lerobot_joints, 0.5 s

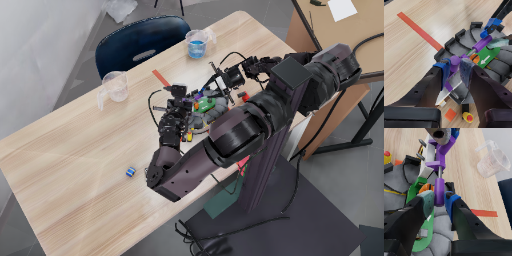R joints 36 34 -63 64 -7 23 37, 329 -9 121, 29 86 -42, 87 -5 50, 11. L joints -28 -45 54 91 -42 -11 11, 331 64 144, 59 -63 -51, -73 -69 2, 12. Camera -261 462 1105, 43 -31 -85, -59 -81 0
{"right_j1.pos": 36.1, "right_j2.pos": 33.9, "right_j3.pos": -63.1, "right_j4.pos": 64.1, "right_j5.pos": -6.6, "right_j6.pos": 23.1, "right_j7.pos": 37.1, "right_grip.pos": 12, "left_j1.pos": -27.7, "left_j2.pos": -44.6, "left_j3.pos": 54.0, "left_j4.pos": 90.6, "left_j5.pos": -42.1, "left_j6.pos": -11.1, "left_j7.pos": 11.2, "left_grip.pos": 13}

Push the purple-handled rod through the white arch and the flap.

{"right_j1.pos": 36.2, "right_j2.pos": 31.8, "right_j3.pos": -63.0, "right_j4.pos": 64.4, "right_j5.pos": -6.3, "right_j6.pos": 23.2, "right_j7.pos": 34.4, "right_grip.pos": 0, "left_j1.pos": -27.7, "left_j2.pos": -44.6, "left_j3.pos": 53.9, "left_j4.pos": 90.6, "left_j5.pos": -42.1, "left_j6.pos": -11.0, "left_j7.pos": 11.1, "left_grip.pos": 29}
